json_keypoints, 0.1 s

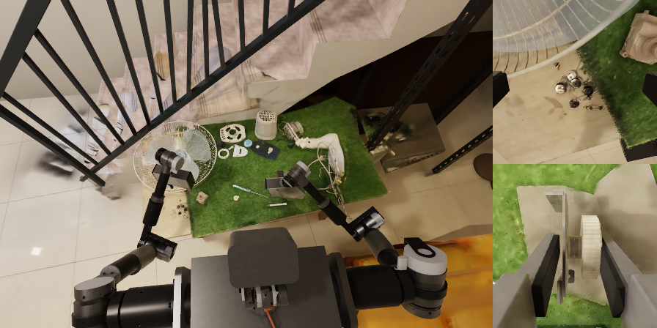R 469 -147 64, 37 -1 -93, -1 -100 0, 21. L 466 302 105, -4 1 -100, -33 -94 1, 82. Camera -5 19 1209, 46 -2 -89, -8 -100 -2
{"right": {"points": [424.1, -146.8, 175.1, 468.9, -127.1, 63.7, 468.4, -167.9, 63.7]}, "left": {"points": [471.6, 300.9, 224.5, 449.3, 253.7, 105.0, 483.2, 349.9, 104.2]}}

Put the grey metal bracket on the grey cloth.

{"right": {"points": [421.9, -149.1, 172.9, 467.7, -131.3, 62.1, 467.6, -165.6, 61.8]}, "left": {"points": [459.6, 220.2, 223.0, 424.5, 181.8, 103.4, 479.2, 267.9, 103.2]}}
